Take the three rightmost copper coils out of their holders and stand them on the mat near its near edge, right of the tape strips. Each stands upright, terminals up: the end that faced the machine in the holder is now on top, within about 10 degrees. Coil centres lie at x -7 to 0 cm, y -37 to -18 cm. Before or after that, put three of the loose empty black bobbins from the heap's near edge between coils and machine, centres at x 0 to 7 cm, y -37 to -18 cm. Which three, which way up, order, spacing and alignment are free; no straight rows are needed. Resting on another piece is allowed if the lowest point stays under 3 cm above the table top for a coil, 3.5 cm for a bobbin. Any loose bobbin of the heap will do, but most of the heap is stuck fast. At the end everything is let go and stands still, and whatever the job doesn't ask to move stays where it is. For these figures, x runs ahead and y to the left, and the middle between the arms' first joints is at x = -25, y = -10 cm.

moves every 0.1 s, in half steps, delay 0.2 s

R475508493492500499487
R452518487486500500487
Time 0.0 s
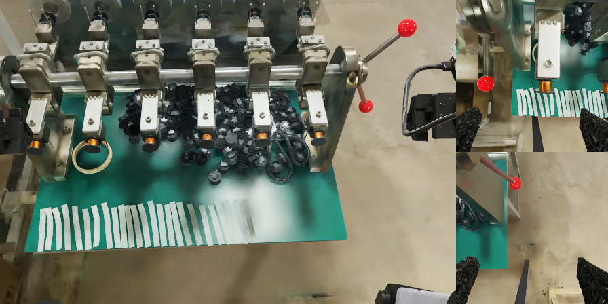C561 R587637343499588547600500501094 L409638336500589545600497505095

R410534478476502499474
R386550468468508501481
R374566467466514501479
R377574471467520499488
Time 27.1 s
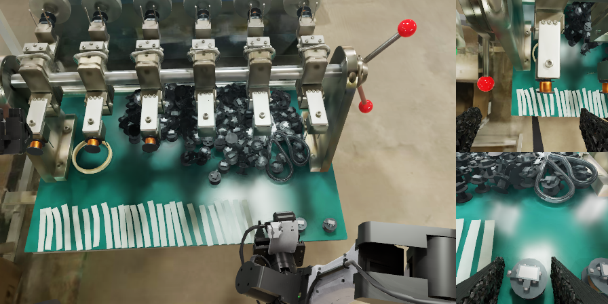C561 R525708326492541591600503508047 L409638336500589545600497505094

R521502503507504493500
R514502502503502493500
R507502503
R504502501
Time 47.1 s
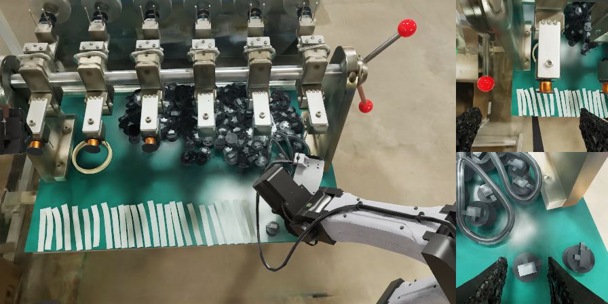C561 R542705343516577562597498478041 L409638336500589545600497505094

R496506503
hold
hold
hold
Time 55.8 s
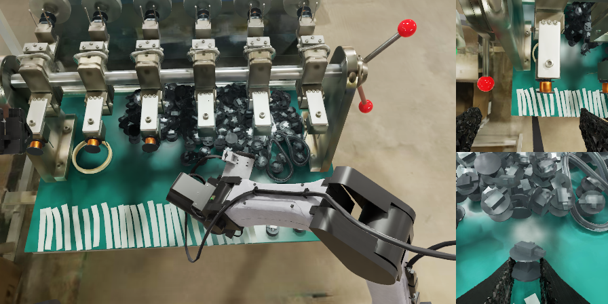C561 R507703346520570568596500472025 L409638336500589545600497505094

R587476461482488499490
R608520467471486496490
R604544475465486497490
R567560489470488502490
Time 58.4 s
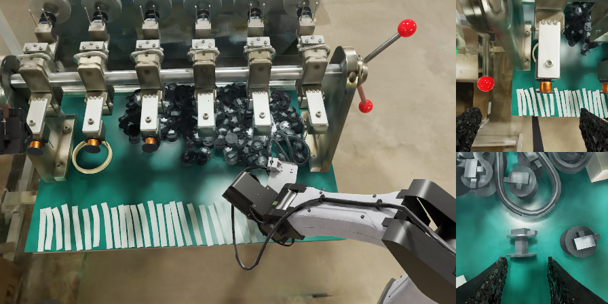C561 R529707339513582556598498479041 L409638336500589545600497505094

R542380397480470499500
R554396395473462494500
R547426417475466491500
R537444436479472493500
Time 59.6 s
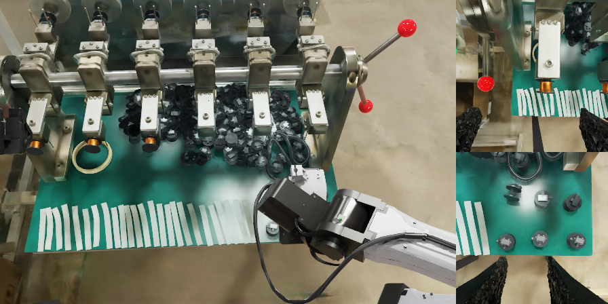C561 R537684320500589546600499504041 L409638336500589545600497505094

R498494498
hold
hold
hold
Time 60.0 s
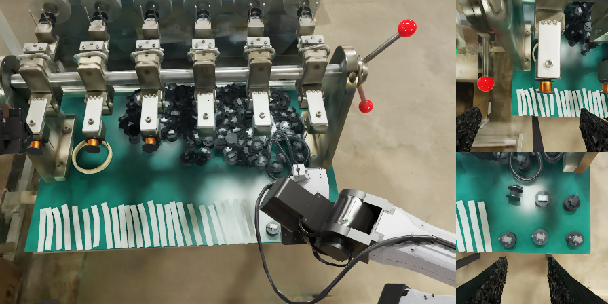C561 R536682319499589546600499505041 L409638336500589545600497505094

hold
hold
hold
hold
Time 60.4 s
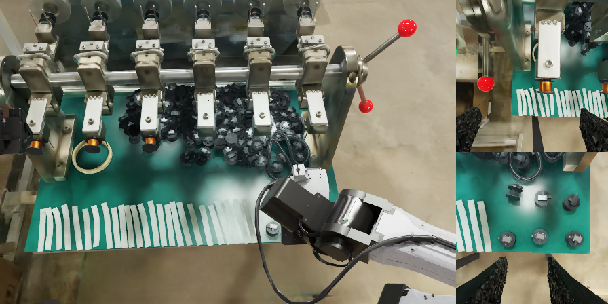C561 R536682319499589546600499505041 L409638336500589545600497505094

hold
hold
hold
hold
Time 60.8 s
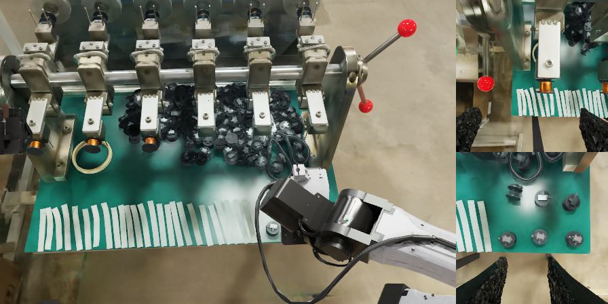C561 R536682319499589546600499505041 L409638336500589545600497505094

hold
hold
hold
hold
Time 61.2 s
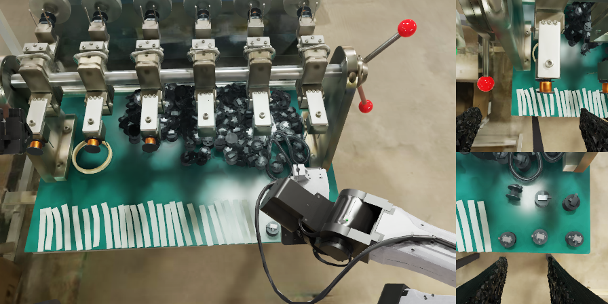C561 R536682319499589546600499505041 L409638336500589545600497505094

done
